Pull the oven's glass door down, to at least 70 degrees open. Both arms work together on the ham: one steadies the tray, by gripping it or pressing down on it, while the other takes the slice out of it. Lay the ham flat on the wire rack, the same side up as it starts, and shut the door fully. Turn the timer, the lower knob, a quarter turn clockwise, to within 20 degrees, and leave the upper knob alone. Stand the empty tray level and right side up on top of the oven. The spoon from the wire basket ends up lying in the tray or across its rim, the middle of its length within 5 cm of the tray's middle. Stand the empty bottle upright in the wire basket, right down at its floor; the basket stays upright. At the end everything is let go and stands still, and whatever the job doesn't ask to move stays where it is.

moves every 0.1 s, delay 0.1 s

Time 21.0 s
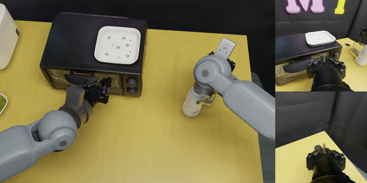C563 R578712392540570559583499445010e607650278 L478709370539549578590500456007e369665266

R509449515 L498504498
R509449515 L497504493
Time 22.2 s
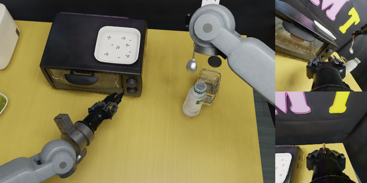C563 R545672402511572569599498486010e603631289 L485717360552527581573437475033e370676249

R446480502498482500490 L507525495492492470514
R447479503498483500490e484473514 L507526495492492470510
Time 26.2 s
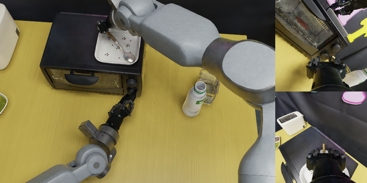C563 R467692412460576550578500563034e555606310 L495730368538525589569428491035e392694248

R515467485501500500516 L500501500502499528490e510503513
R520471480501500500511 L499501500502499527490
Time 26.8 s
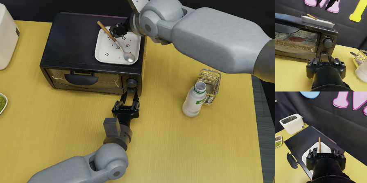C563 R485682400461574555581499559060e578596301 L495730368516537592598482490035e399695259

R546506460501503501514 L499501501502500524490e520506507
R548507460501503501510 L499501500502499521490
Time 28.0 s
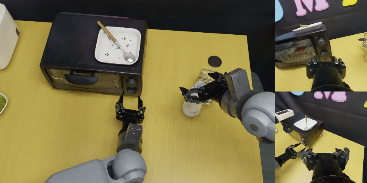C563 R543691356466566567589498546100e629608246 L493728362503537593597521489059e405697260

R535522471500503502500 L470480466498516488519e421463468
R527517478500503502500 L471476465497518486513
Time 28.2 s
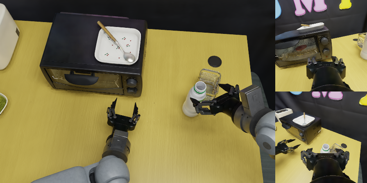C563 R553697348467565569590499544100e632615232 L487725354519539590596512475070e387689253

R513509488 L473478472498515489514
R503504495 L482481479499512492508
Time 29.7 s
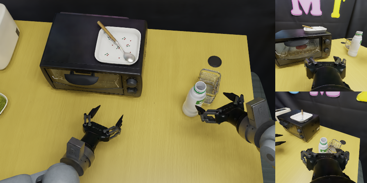C563 R553705349467563570590500543100e631616236 L479719345538537585591500459084e366671247

R490536517499500499494
R492529518499501499494e491510535
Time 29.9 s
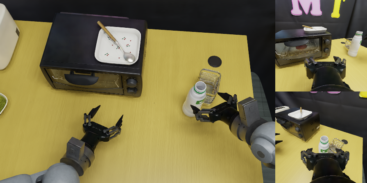C563 R551711352467563570590500543100e630616243 L479719345538537585591500459084e366671247

R493521517499501500488e492511526
R493517517500500500488
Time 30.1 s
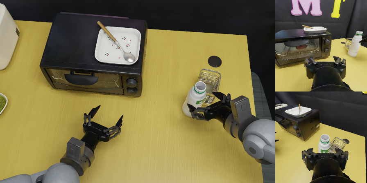C563 R549717356467564569591500542093e628618251 L479719345538537585591500459084e366671247

R497510510500500500488
R500504503500501500488
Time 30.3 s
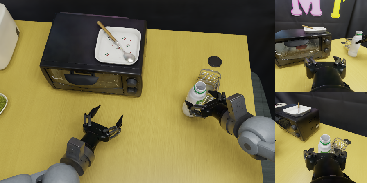C563 R548719358467564569590500543084e627619253 L479719345538537585591500459084e366671247

R501501501500501500488
R500501500500500500488
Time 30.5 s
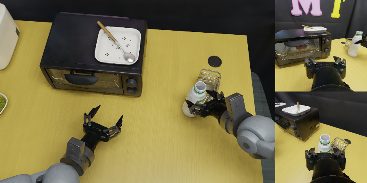C563 R549719358468564570591499542078e627619254 L479719345538537585591500459084e366671247

R500501500500500500488
R500501500500500500488
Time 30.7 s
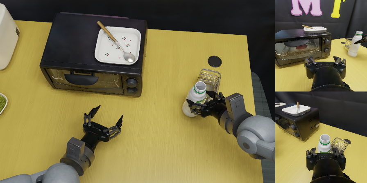C563 R549719358468564570591500542070e627619254 L479719345538537585591500459084e366671247

R500501500500500500488
R500500500500500500488
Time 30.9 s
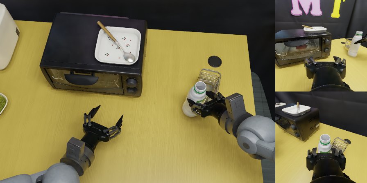C563 R548719358468564570591500543062e627619254 L479719345538537585591500459084e366671247

R501500500500500500488
R501500500500500500488
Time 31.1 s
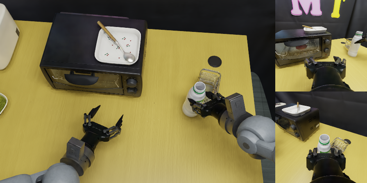C563 R548719358468564570591500542056e627619254 L479719345538537585591500459084e366671247

R500500500500500500494
R500500500500500500494
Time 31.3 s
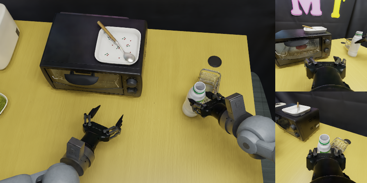C563 R548719358468564570591500543055e627619254 L479719345538537585591500459084e366671247

R498485497500500500494
R496471494500500500504
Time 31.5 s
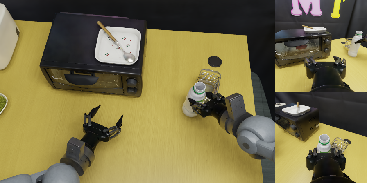C563 R549719358468564569591500543055e627619253 L479719345538537585591500459084e366671247

R495453496
R495444497
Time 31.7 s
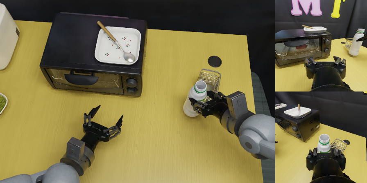C563 R548713356468565569591500542055e628617250 L479719345538537585591500459084e366671247

R497439501e508498472
R498440503e506501475
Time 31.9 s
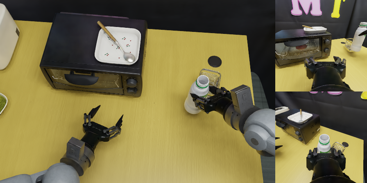C563 R548699356468565569591499543055e630616243 L479719345538537585591500459084e366671247

R508457515
R516472525
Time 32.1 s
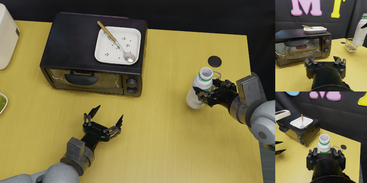C563 R548690357467564569590500543055e631615241 L479719345538537585591500459084e366671247

R529491536
R533499542
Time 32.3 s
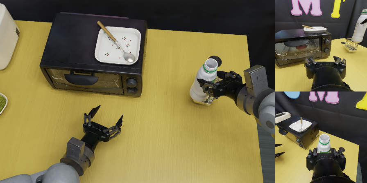C563 R553687364467564569590500543055e630615242 L479719345538537585591500459084e366671247

R530504537
R524505529
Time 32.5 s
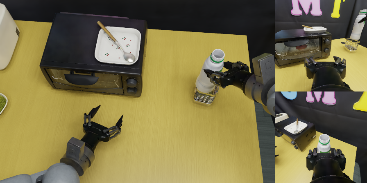C563 R560688371467564570590500543055e630614245 L479719345538537585591500459084e366671247

R512503515
R505501505
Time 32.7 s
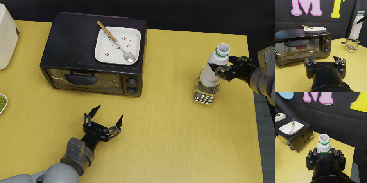C563 R562689374467564570590500543055e629614246 L479719345538537585591500459084e366671247

hold
hold
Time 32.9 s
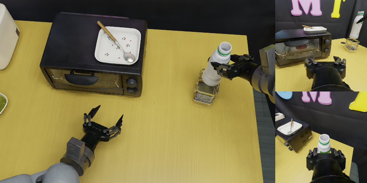C563 R563689375468564570591500542055e629614247 L479719345538537585591500459084e366671247

hold
R499509500
R500518501
R501523500
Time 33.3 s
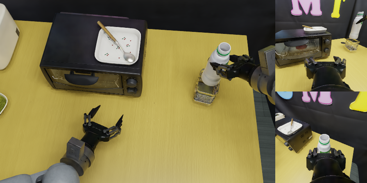C563 R563692375467564570590500543055e629615248 L479719345538537585591500459084e366671247

R501522500
R500526500
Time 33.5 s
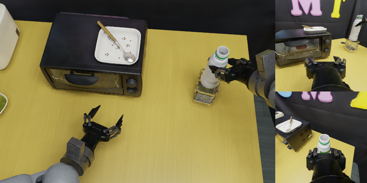C563 R563695375467564570590500543055e629615249 L479719345538537585591500459084e366671247

R501532500
R502537500
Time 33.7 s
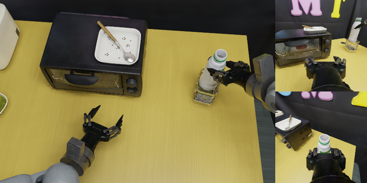C563 R562702375467563570590500543055e628617251 L479719345538537585591500459084e366671247

R502537500
R502532500e498517507
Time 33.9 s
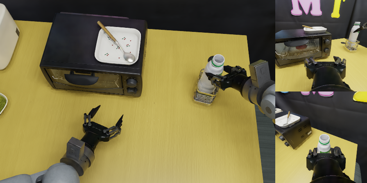C563 R562709376467564570590500543055e627619253 L479719345538537585591500459084e366671247

R502526499e498516504
R501518501
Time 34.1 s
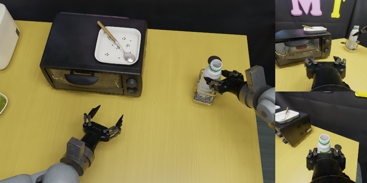C563 R562713375467564569590500543055e627621254 L479719345538537585591500459084e366671247

R501513501
R501506501500501500530
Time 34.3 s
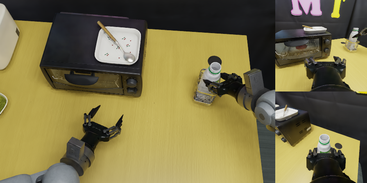C563 R562717375467564570590500543055e627623255 L479719345538537585591500459084e366671247

R502503501500501500530
R500501500500500500523
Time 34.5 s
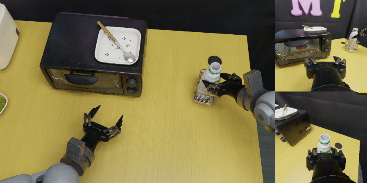C563 R563718375468564570591500542071e626623255 L479719345538537585591500459084e366671247

R500500500500500500506
hold
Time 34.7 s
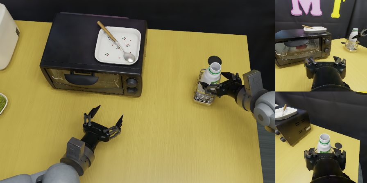C563 R563718375468564570591500542085e626623256 L479719345538537585591500459084e366671247

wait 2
R505491490500500500505
R510481480500500500505
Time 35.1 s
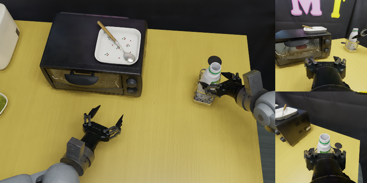C563 R563717374468564570591500542086e627623253 L479719345538537585591500459084e366671247

R516471471500500500511
R516466466500500500509
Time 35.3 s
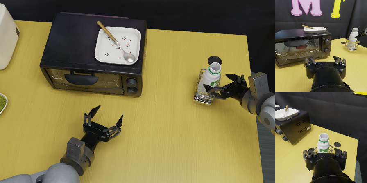C563 R566712368468564569591500542091e630621245 L479719345538537585591500459084e366671247

R513470471500500501509
R508476478501500501505
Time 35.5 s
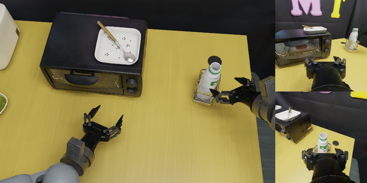C563 R569707363468565569591500542097e631620239 L479719345538537585591500459084e366671247

R504487490
R500494497
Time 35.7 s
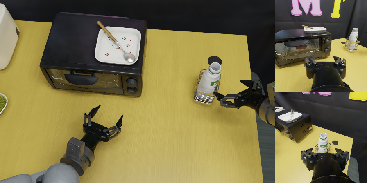C563 R571704359468564570591500542100e632620233 L479719345538537585591500459084e366671247

R498498500
hold
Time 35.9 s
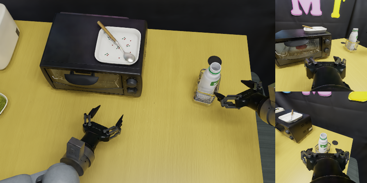C563 R570703359468564570591500542100e632620232 L479719345538537585591500459084e366671247

hold
hold
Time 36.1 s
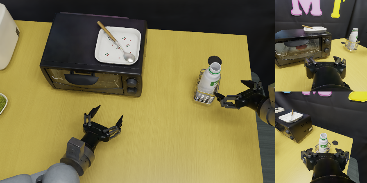C563 R570703359468564570591500542100e632620232 L479719345538537585591500459084e366671247

hold
hold
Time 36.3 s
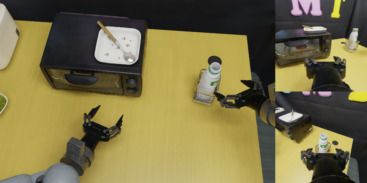C563 R570703359468564570591500542100e632620232 L479719345538537585591500459084e366671247

hold
hold
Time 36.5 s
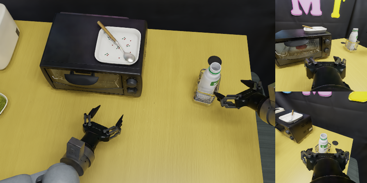C563 R570703359468564570591500542100e632620232 L479719345538537585591500459084e366671247

hold
hold
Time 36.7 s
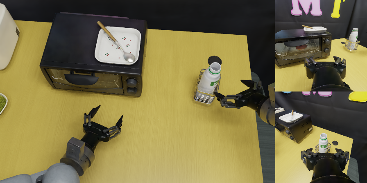C563 R570703359468564570591500542100e632620232 L479719345538537585591500459084e366671247

hold
hold
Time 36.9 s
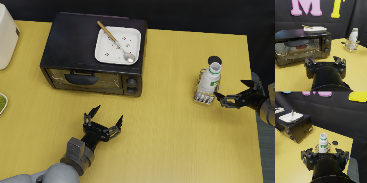C563 R570703359468564570591500542100e632620232 L479719345538537585591500459084e366671247

hold
hold
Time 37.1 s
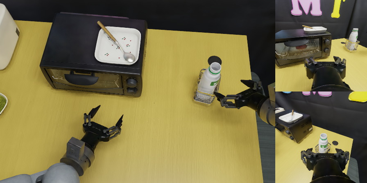C563 R570703359468564570591500542100e632620232 L479719345538537585591500459084e366671247

done
